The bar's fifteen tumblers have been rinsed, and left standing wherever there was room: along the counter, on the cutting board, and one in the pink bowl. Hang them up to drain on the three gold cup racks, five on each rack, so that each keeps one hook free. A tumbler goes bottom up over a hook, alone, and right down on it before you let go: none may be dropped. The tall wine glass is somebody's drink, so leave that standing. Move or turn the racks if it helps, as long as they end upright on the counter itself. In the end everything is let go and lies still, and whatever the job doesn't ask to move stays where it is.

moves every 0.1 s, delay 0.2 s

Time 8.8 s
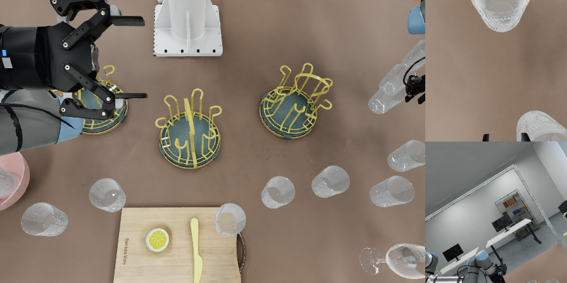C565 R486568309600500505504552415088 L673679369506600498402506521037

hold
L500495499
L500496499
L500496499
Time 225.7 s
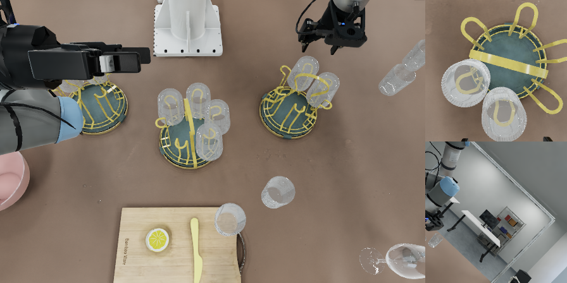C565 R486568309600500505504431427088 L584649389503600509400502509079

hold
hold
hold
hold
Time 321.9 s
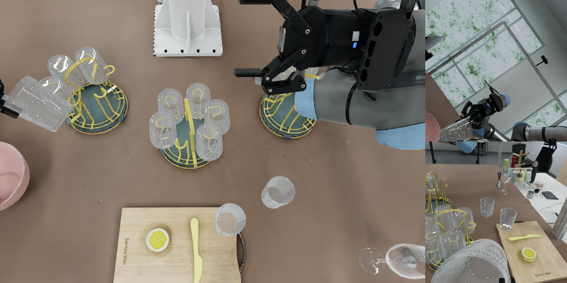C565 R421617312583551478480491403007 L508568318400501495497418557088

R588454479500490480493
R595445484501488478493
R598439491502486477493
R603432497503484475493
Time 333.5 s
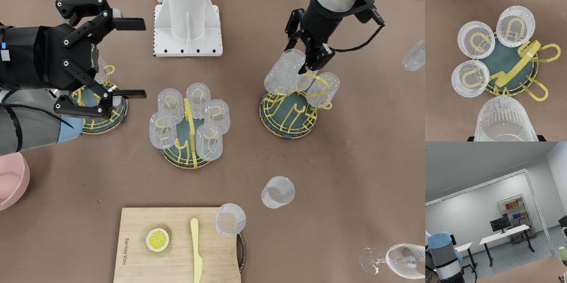C565 R485568309600500505505533406087 L559636366492600499539502408067

L502521500
L502521499
L502521499
L501523499
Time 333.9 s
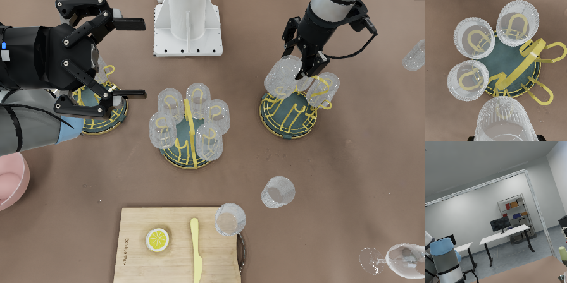C565 R485568309600500505505533406087 L559642366492600499539502408067

L501525499
L501526499
L501526499
L501526499
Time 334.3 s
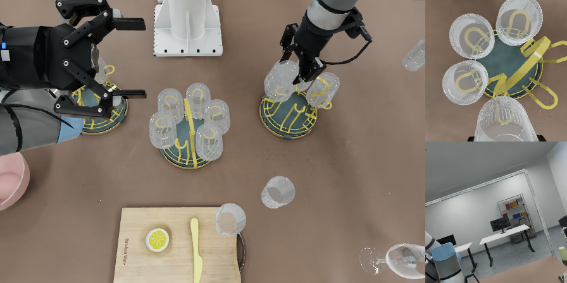C565 R485568309600500505505533406087 L559647366492600499539502408067

L501521500
L501521500
L502521500
L502523499
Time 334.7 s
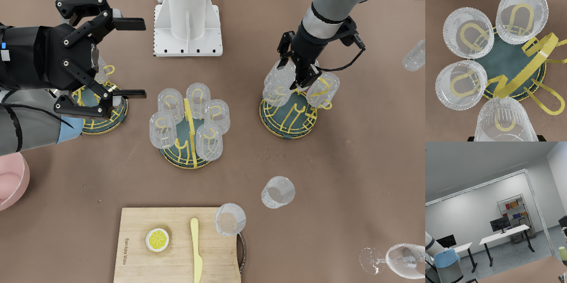C565 R485568309600500505505533406087 L559653366492600499539502408067

L502524499
L502525499
L501526499
L501526500
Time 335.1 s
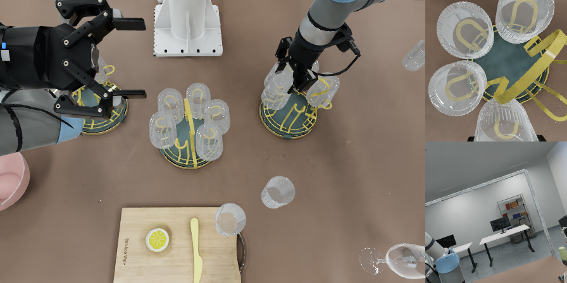C565 R485568309600500505505533406087 L559657366492600499539502408067

L501521500
L501518500
L502516500
L502514499
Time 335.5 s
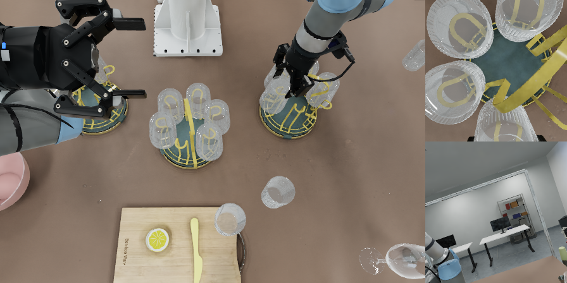C565 R485568309600500505505533406087 L559663366492600499539502408067

L502512499
L502510499
L501508499
L501506500500500500514
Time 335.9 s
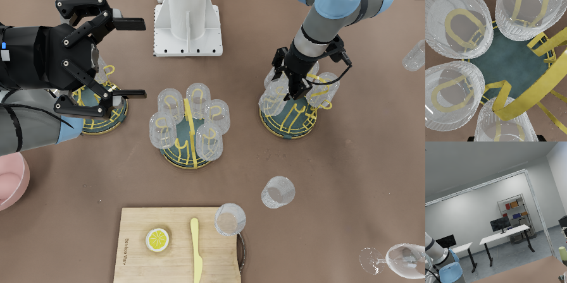C565 R485568309600500505505533406087 L559666366492600499539502408067

L501505500500500500512
L501503500500500500512
L502502499500499500512
L502495499500499500509
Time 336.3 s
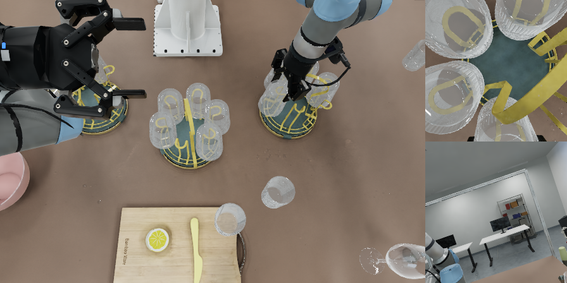C565 R485568309600500505505533406087 L559667366492600499539502408075

L502489499
L502483499
L502478499
L501476499
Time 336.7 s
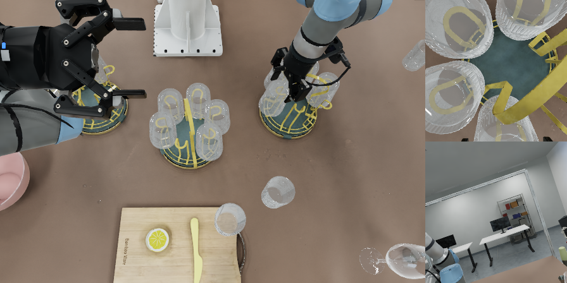C565 R485568309600500505505533406087 L560665366492600499539502408079

L501475499
L501477499
L501476499
L500476499
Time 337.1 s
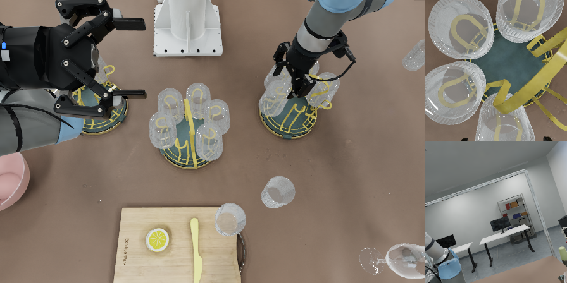C565 R485568309600500505505533406087 L560660366492600499540502408079

L500475499
L500475499
L501474499
L501474499
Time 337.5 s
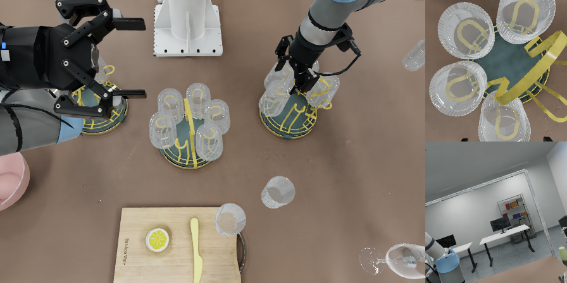C565 R485568309600500505505533406087 L559654366492600499540502408079

L501476499
L501476499
L501476499
L501476499
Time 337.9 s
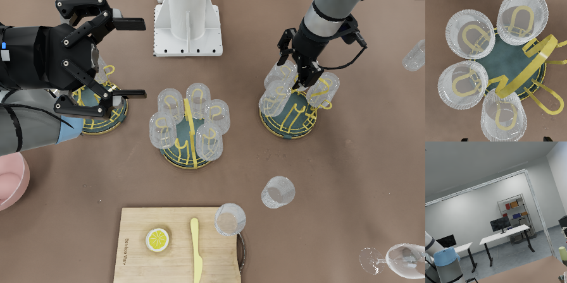C565 R485568309600500505505533406087 L559649366492600499540502408079

L501475499
L501475499
L501474499
L501476499
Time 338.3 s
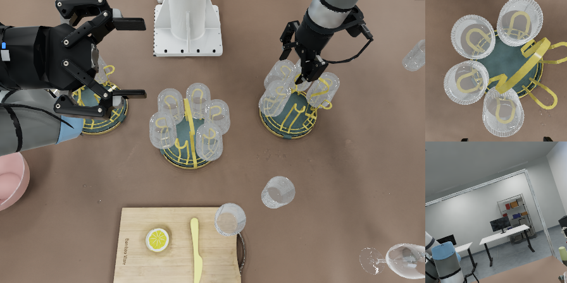C565 R485568309600500505505533406087 L560643366492600499540502408079

L501482499
L501488499
L500493499
L500496499
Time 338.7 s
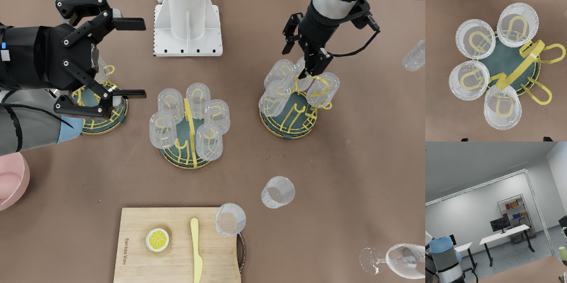C565 R485568309600500505505533406087 L560638366492600499540502408079

L500498499
hold
hold
hold
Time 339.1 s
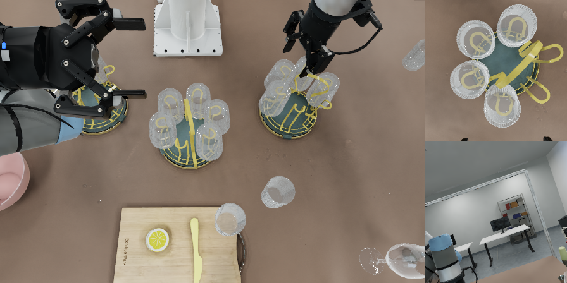C565 R485568309600500505505533406087 L560637366492600499540502408079

hold
L499503497500501500500
L497508488500504499500
L493517475500508498500
L489526459500513498500
L485535443500518497500
L482542428500522497500
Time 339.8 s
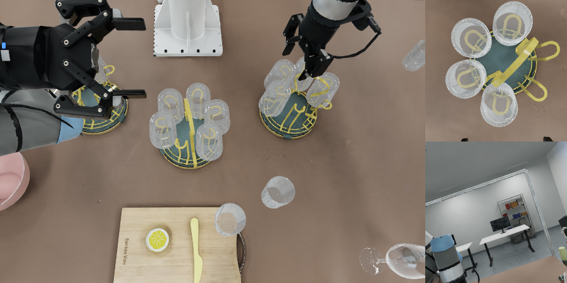C565 R485568309600500505505533406087 L559639362493600499536502407079

L480547416500526496500
L480550406501529496500
L481550399501531496500
L484548396502533496500
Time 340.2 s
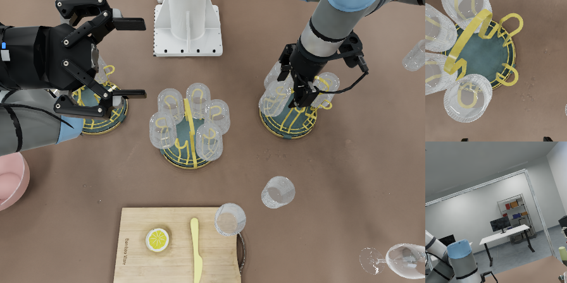C565 R485568309600500505505533406087 L554650345496600500517501402079

L487545396502533496500
L490540399503533497500
L493534405503532497500
L496528413503530498500
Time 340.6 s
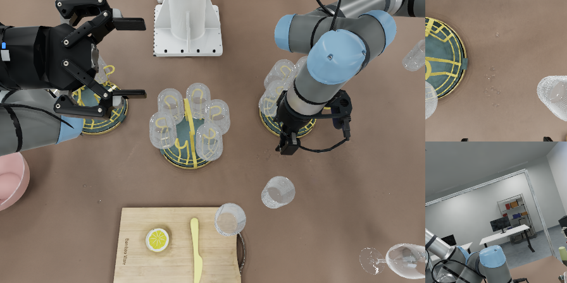C565 R485568309600500505505533406087 L550663317500600503487503401079

L499522423503528498500
L501516435502524499500
L502512448502520499500
L502507463502514500500
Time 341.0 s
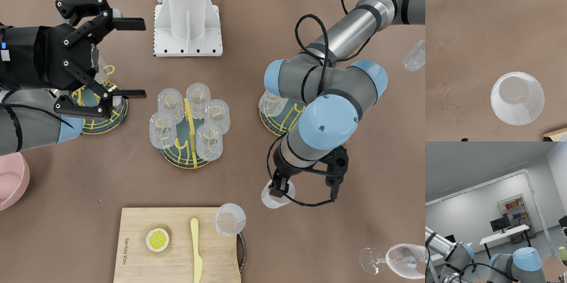C565 R485568309600500505505533406087 L550668299502600505466505406079

L501504477501509500500
L501502487501505500500
L500501493
L500500496
